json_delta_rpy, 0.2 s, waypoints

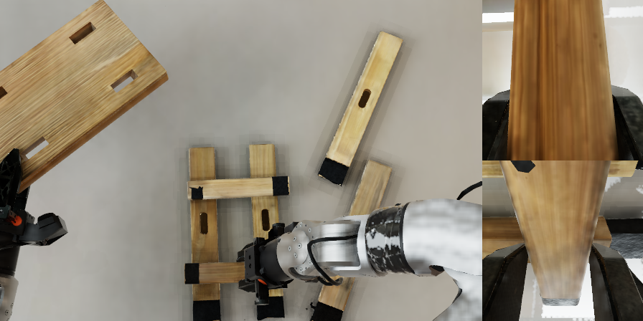R 207 -6 52, 0 45 -89, -100 0 0, 26. L 339 258 134, 98 -17 -1, -1 0 -100, 26. Camera 91 0 948, 28 -1 -96, -4 -100 0

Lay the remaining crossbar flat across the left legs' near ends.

{"right": {"position": {"x": -0.4, "y": -0.3, "z": -10.7}, "rotation": {"roll": 0.2, "pitch": 0.0, "yaw": 0.2}, "grip": 0.00}, "left": {"rotation": {"roll": 0.4, "pitch": 0.0, "yaw": 0.1}, "grip": 0.00}}
